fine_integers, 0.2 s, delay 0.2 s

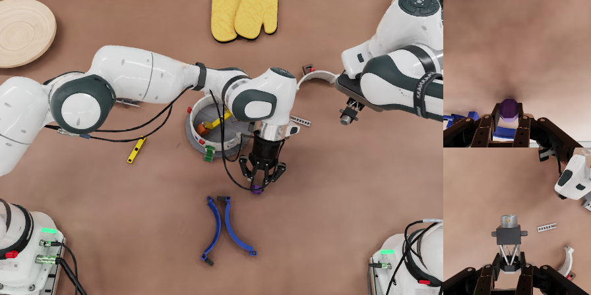R 365 -351 225, 0 0 -100, 51 86 0, 33. L 181 -111 27, -60 9 -79, -16 -99 0, 31. Camera -143 -27 1090, 38 3 -92, 6 -100 0
36496,-35146,22467,-8262,-30276,26,3272,18132,-11124,2728,-29195,2290,9942,3070

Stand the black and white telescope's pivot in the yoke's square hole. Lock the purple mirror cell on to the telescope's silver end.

36510,-35139,22458,-8260,-30264,39,0,18048,-10912,8271,-29171,2353,9940,45
